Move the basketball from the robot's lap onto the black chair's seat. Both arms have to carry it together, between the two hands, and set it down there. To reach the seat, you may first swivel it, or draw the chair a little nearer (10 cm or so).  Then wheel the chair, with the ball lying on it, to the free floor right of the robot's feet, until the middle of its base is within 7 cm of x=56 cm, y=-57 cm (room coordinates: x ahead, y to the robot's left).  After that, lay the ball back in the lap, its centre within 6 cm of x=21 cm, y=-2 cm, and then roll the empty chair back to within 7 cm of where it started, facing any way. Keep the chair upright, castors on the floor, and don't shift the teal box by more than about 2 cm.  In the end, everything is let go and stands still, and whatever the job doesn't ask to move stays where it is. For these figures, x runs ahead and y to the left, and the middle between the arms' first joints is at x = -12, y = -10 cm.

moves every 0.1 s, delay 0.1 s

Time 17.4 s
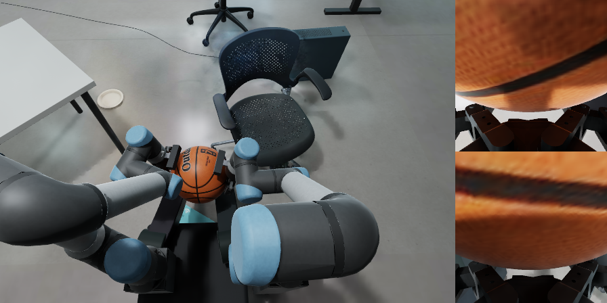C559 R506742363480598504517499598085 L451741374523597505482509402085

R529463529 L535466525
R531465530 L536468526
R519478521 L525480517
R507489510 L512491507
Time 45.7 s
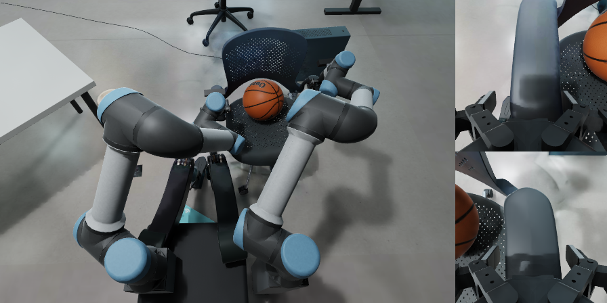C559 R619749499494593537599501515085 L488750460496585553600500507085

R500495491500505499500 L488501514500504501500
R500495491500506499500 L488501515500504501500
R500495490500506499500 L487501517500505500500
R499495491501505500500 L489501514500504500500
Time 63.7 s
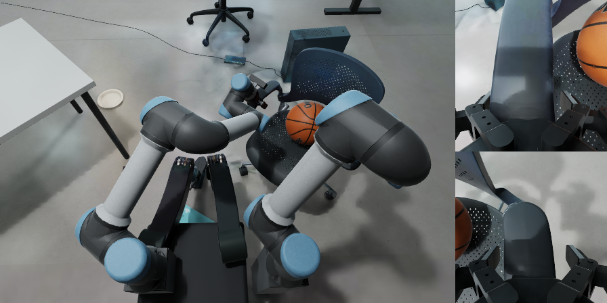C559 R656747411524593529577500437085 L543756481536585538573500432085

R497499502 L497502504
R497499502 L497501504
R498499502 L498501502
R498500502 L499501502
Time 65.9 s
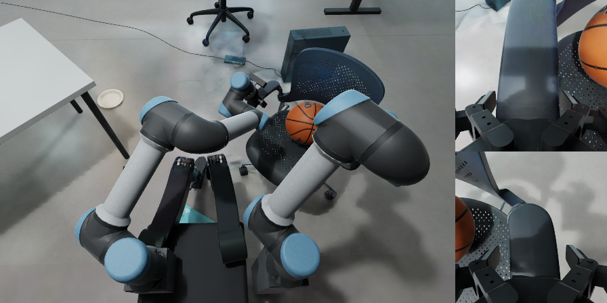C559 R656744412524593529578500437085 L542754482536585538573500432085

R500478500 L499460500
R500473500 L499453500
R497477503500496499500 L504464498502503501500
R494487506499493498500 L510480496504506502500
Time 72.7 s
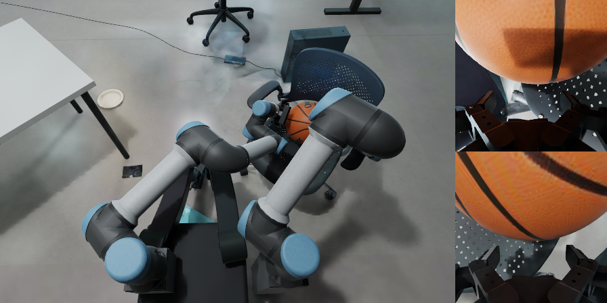C559 R636775447500596527550477584085 L583778482557568547470570435085

R500505501500498500500 L502506499
R501505500 L502506500
R501505500 L502506500500501500500
R500505500499499500500 L502507500
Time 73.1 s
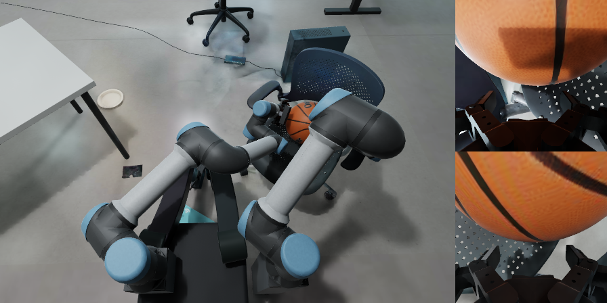C559 R637776447500596527548476584085 L584778482557567547470570435085

R500505500 L501506499
R500504500 L500506499
R500504500 L500505499
R500503500 L500504499
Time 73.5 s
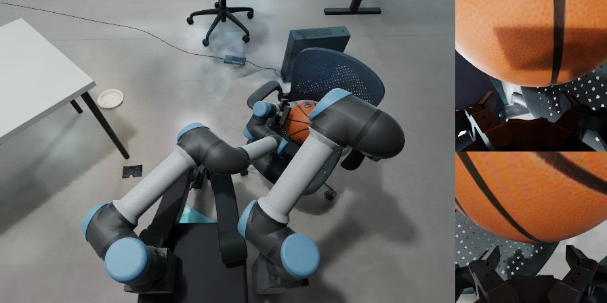C559 R637777447500596527547477585085 L584779482557567547470570436085

R500503499 L500504499
R500502499 L500504499
L500503499
hold
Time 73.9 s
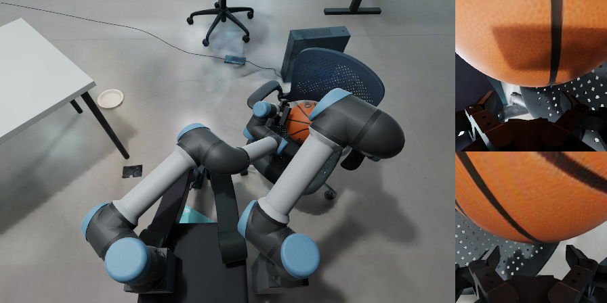C559 R637778447499596526547477585085 L584780482557567547470570436085

hold
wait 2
R501504502 L502504501
R502507504 L504507503
R503507504 L504507503
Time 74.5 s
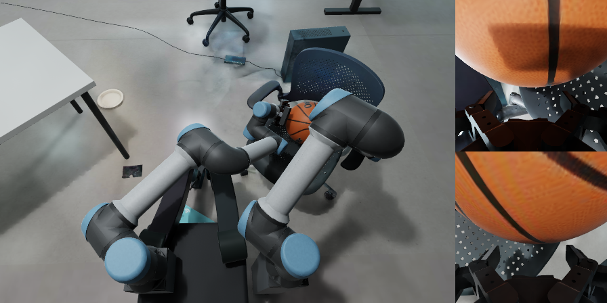C559 R637779448499596526547477585085 L585781483557568547470570436085

R502506505 L504506503
R501505505 L504506502
R501506506 L505507502
R501504504 L503505501
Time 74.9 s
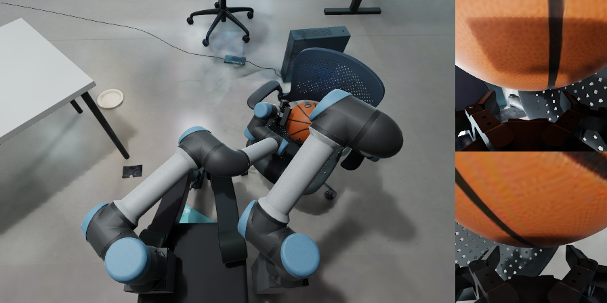C559 R637781449499597526548477585085 L586783483557568547470570436085

R501503504 L503504502
R501503504 L503504502
R501503505 L504504502
R500503505 L503504501
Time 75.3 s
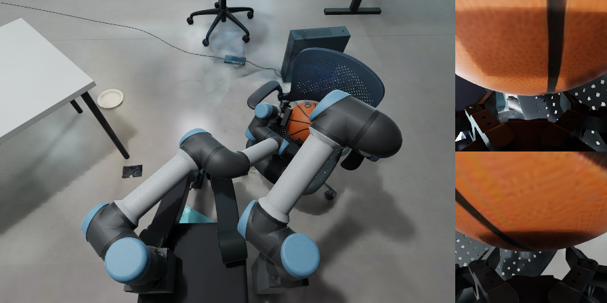C559 R638783450499597526548477585085 L588785484557568547469570436085

R500502504 L502503501
R500502503 L502503501
R499500503 L502501500
R498499504 L502501499
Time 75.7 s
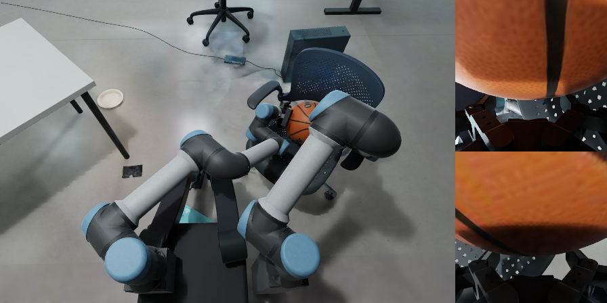C559 R637784450499597526548477585085 L588786484557568546469570436085

R498499504 L502500499
R499499503 L502498499
R498499502 L502498499
R498499502 L502498499500500500500
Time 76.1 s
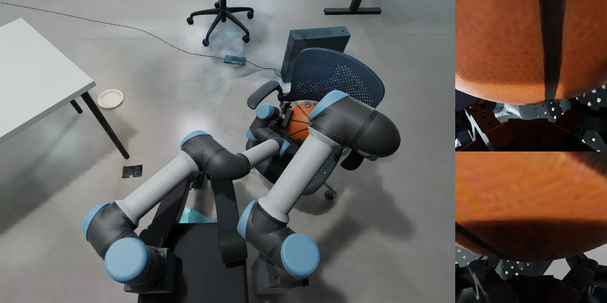C559 R637784451499597526548477585085 L589787483557568546469570435085

R498499503 L503496500
R498499502 L502497500
R498499502501499500500 L502498499
R498499501 L502498499
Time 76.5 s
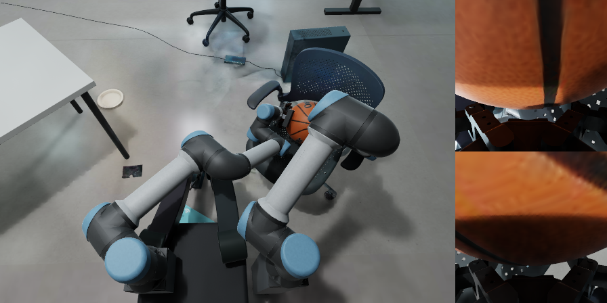C559 R636784451499596526547477585085 L590786483557568546469570436085

R498499502 L503497499500501500500
R498500501 L503497499
R498499502 L503497499
R497499502 L502497499
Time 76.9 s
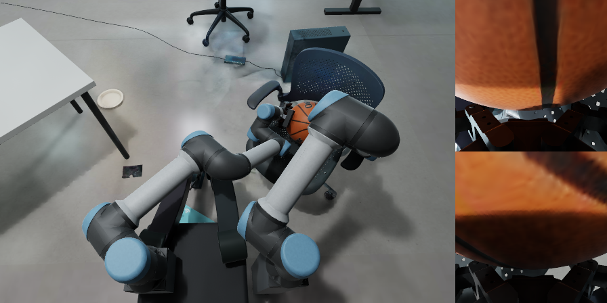C559 R636784452499596527547477585085 L590786483557568546468570436085

R497499502 L502497499
R497499502 L503497499
R498499502 L503497499
R498499502 L503497499
R497499502 L502498498
R497499502 L502498499
R497499502 L502497499
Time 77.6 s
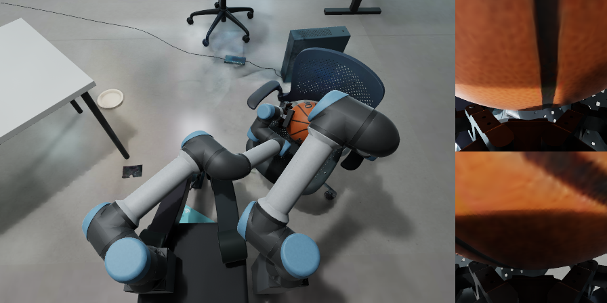C559 R636784452500596527547477585085 L590786483557568546469570436085

R498499501 L503497499
R498499501 L503498498
R498499501 L503498499
R496499502 L505497497
R494500503500499501500 L508497494500501499500
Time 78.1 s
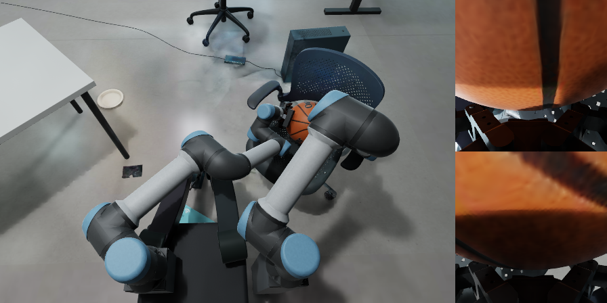C559 R636784452500596527547477585085 L590786483557568546469570436085

R494496504 L508493495
R494492504 L508489495
R493486502 L506483494
R491481501 L504479492
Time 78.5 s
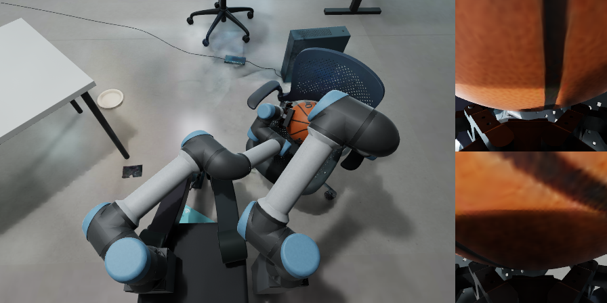C559 R636783451499597526547477585085 L590784483557568546469570435085

R486474498 L500471490
R483469497 L496467488
R478463493 L491460484
R475461491 L488457482
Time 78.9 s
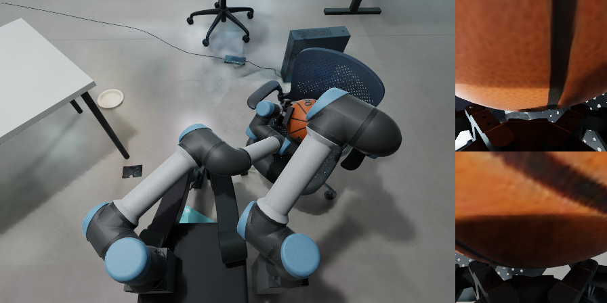C559 R632774448499597526547478585085 L586776480557568546469570435085

R470457487 L483454479
R468456486 L480453478
R465455483 L477452475
R464455483 L476452475
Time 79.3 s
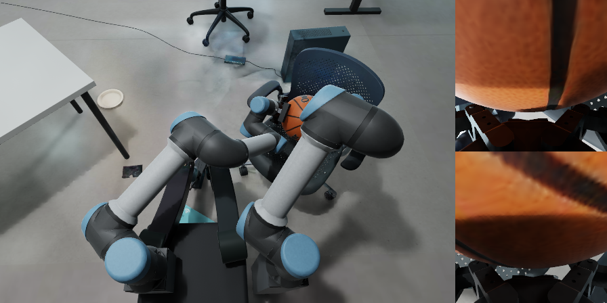C559 R623760441499597526547478585085 L577762473557568546469570435085

R462456481 L474453474
R461458481 L473455474
R473472489 L485469481
R486486498 L498483490
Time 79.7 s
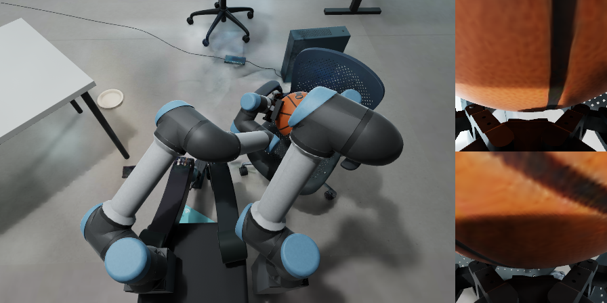C559 R612747433499597526547477585085 L566748465557568546469570435085

R495496503 L507493496
R495497503 L507495496
R495497503 L507495496
R495497503 L507495496
R495497503 L507495495
R495497503 L507495495
R490496500 L502494492
R485496497 L497493489
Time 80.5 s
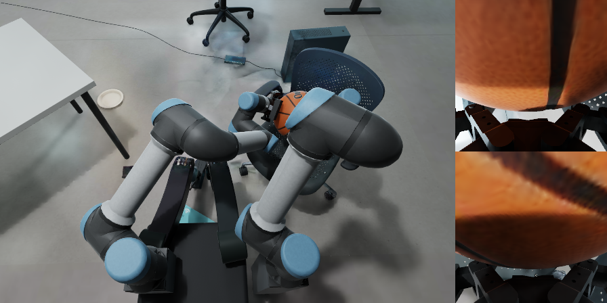C559 R611747433499597526547478585085 L566748465557568546469570435085

R482495494 L493493487
R482495495 L493492487
R482494495 L494492487
R483494495 L494492487
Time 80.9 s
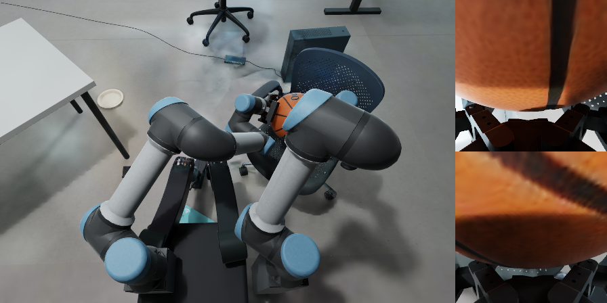C559 R607746430499597526547478585085 L561748461557568546469570435085

R483494495 L494492487500501499500
R483494495501498501500 L493492487
R482494496 L493492487500500500500
R482494495 L493492487
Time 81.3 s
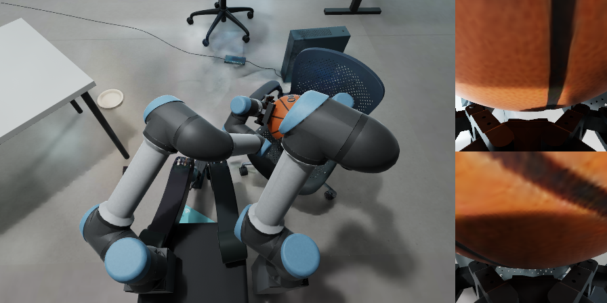C559 R602746427498597525546478586085 L556747458556569546469569435085

R482495495500499501500 L493492487
R483495495 L494493487499501499500
R483495496 L493493487
R482494496500498501500 L493493487
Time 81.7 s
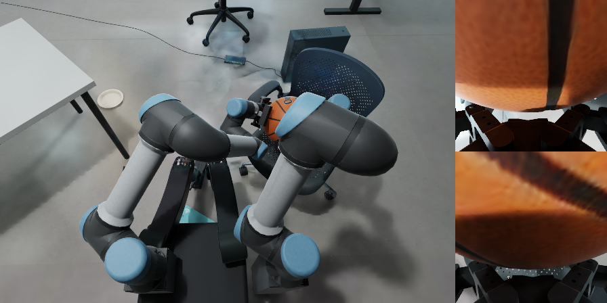C559 R598745423498597524546480586085 L551747454555569546469568434085

R482494495 L493493487499501499500
R483495495 L493493487
R483495495500498501500 L493493486499501500500
R483495496 L493493487499500500500
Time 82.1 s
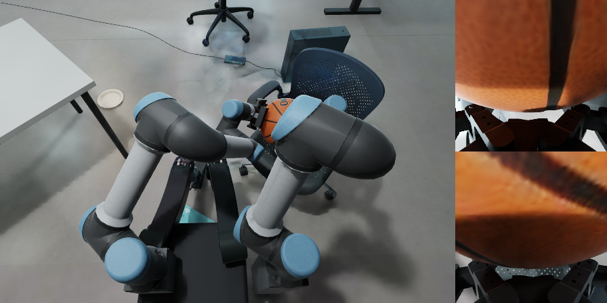C559 R593745420497597523545481587085 L547746451555570546469568433085

R483495496 L493493487
R483496495500498501500 L493494487499500499500
R483496495 L493493487499501500500
R483495495500498502500 L493493487498501500500
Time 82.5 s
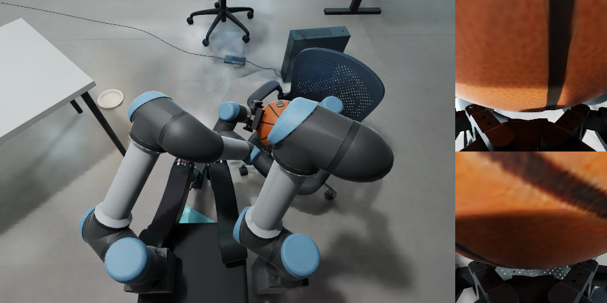C559 R589744417496598521544483588085 L542746447553572546470566431085

R483495495 L492493487
R483495496500498502500 L493494487499500499500
R483496496 L493494488499500499500
R483496496499498501500 L493495488498500500500
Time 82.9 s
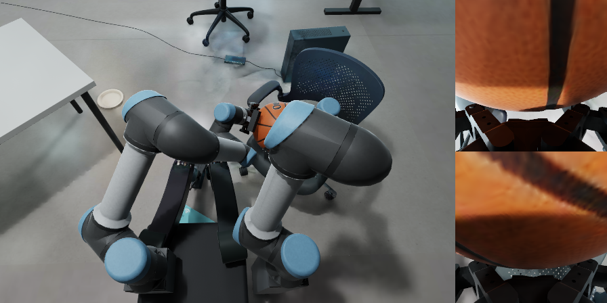C559 R585744415494598520543485589085 L537746444552573545470565430085

R483496495 L492494487
R483496495499498502500 L492494487499500500500
R483496495500498502500 L492494487499500500500
R484495496500498502500 L493494487498499500500
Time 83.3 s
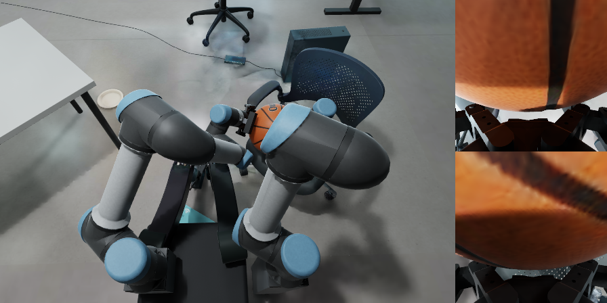C559 R580744412493598517542487590085 L532746440550574544470563428085

R484496496500498501500 L493494487
R484496496499498502500 L493495487498500500500
R483496495499498502500 L492494488
R483496495499498502500 L492494487498500500500
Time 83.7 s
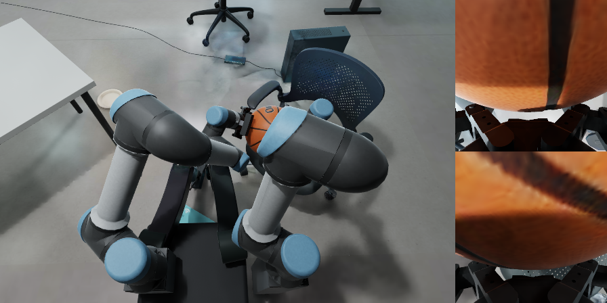C559 R576744409492599515541490591085 L528745436548576543470561426085

R483496496 L492494487
R484496496500498502500 L493495488498499500500
R484496496500498502500 L493495488
R483496495499498502500 L492495487498499500500
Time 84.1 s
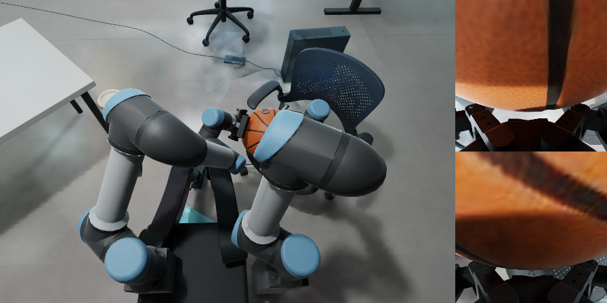C559 R572743406490599513539492592085 L523745433547578542471559424085

R483497495499498502500 L492494487
R483496495 L492494487498500500500
R483496495500498502500 L493494488498500500500
R483496495500498502500 L492495488
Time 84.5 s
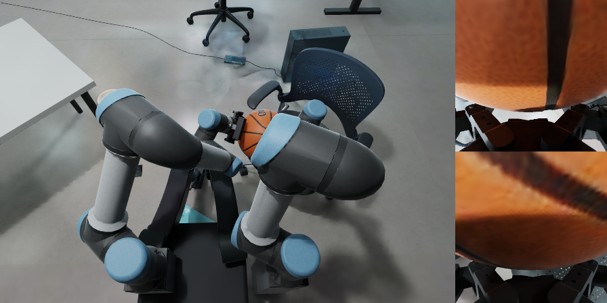C559 R568743403489599510538494592085 L518745429545579541472556422085

R484497496499498502500 L493495488498500500500
R483497496499498502500 L492495488498500500500
R483497495499498502500 L492495488498499500500
R483496495499498502500 L492495487
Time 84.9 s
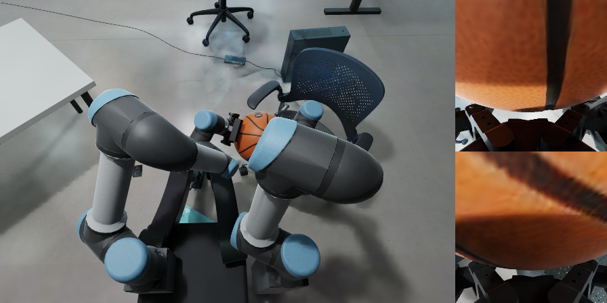C559 R564743401488599507536498593085 L514745425543581540473554421085

R483497495499498502500 L492495487498499500500
R484497496499498502500 L493494488
R484497496500498502500 L493495488498500500500
R483496495500498503500 L493495488498500499500
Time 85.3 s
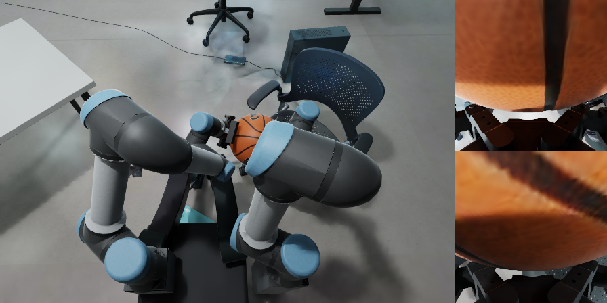C559 R560743398486599504534500594085 L509744422541582540474552419085

R483496495500498503500 L492495488498499500500
R483496495499498503500 L492495488
R483497495499498502500 L492495488498500500500
R483497495 L492495488498500500500
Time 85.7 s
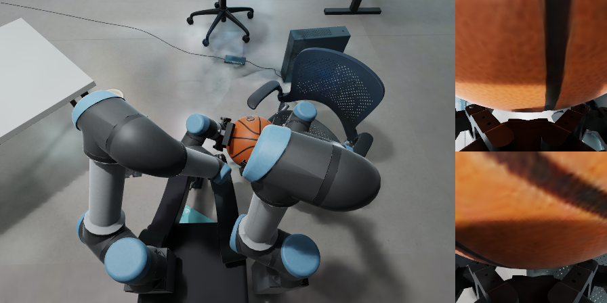C559 R556743395484599502532503595085 L504744418539584538475550417085

R483497495500498502500 L492495488498500500500
R483497495499498502500 L492495488498499500500
R483497495499498502500 L492495488
R483497495499498502500 L492495488498499500500
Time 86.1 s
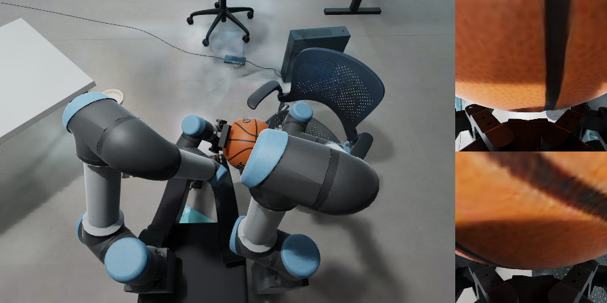C559 R551743393483599499530506595085 L500744414537585537476547415085

R483497494499498503500 L492495488
R484497495499498503500 L493495488498500499500
R483497495500498502500 L492495489498500499500
R483497495500498502500 L492495489498499500500
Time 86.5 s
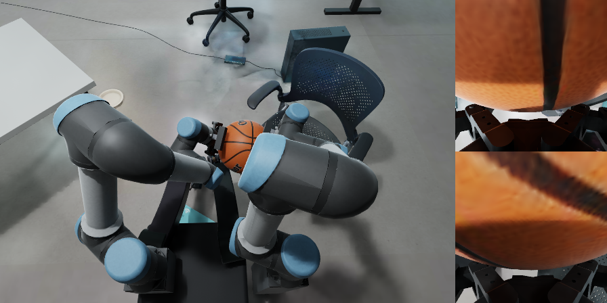C559 R547743390482598497528508596085 L495744410536586536477545414085

R483497494 L491496488
R483498494499498503500 L492496488498500500500
R483498494499498502500 L492496488498500499500
R483498495499498502500 L492496489498499500500
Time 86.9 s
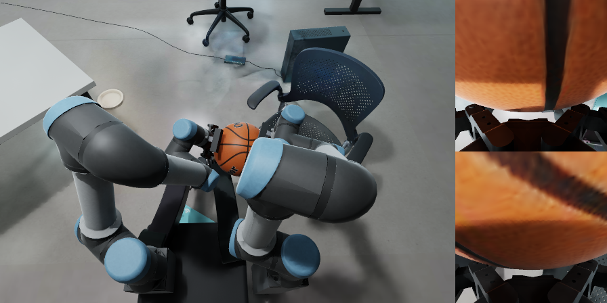C559 R543743387481598494526511596085 L490743406534588534477543412085

R483497495499499502500 L492496489
R483498494 L492496489498500500500
R483498494499499503500 L492496489
R483498494500498502500 L492496489498500499500
